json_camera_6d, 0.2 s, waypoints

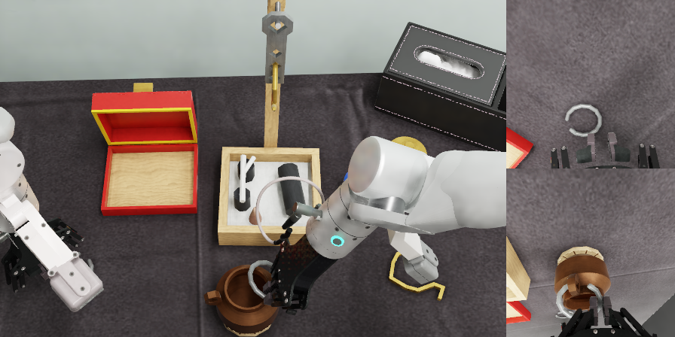R 23 158 793, -44 59 68, 3 77 -64, 7. L -275 134 859, 2 58 82, -71 58 -39, 17. Camera 838, 0 -56 -83
{"right": {"position": [0.023, 0.158, 0.793], "rotation": [0.895, 0.261, 0.361, 0.034, 0.768, -0.640], "gripper": 0.007}, "left": {"position": [-0.275, 0.134, 0.859], "rotation": [0.703, 0.571, -0.423, -0.711, 0.584, -0.392], "gripper": 0.017}}

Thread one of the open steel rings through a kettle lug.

{"right": {"position": [0.019, 0.158, 0.793], "rotation": [0.894, 0.336, 0.295, -0.052, 0.733, -0.678], "gripper": 0.000}, "left": {"position": [-0.275, 0.134, 0.859], "rotation": [0.703, 0.572, -0.422, -0.711, 0.584, -0.392], "gripper": 0.017}}
